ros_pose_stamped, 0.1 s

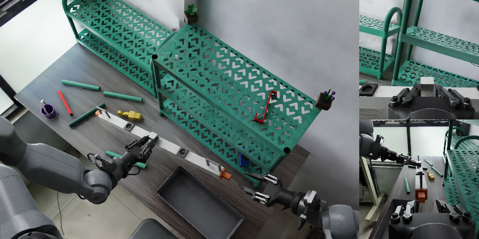R 505 -30 276, -7 89 -45, 100 8 1, 45. L 460 320 204, 94 2 -34, 11 -96 24, 26. Camera 155 -40 1320, 34 27 -90, 62 -79 0
right_pose: {position: {x: 0.5054, y: -0.0302, z: 0.2761}, orientation: {x: -0.575, y: -0.628, z: -0.357, w: 0.385}}
right_gripper: {position: 0.0450}
left_pose: {position: {x: 0.4603, y: 0.3199, z: 0.2037}, orientation: {x: 0.809, y: 0.114, z: 0.572, w: 0.070}}
left_gripper: {position: 0.0260}

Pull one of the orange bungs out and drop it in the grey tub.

right_pose: {position: {x: 0.5040, y: -0.0239, z: 0.2693}, orientation: {x: -0.572, y: -0.632, z: -0.351, w: 0.386}}
right_gripper: {position: 0.0443}
left_pose: {position: {x: 0.4616, y: 0.3197, z: 0.2006}, orientation: {x: 0.806, y: 0.121, z: 0.574, w: 0.073}}
left_gripper: {position: 0.0000}
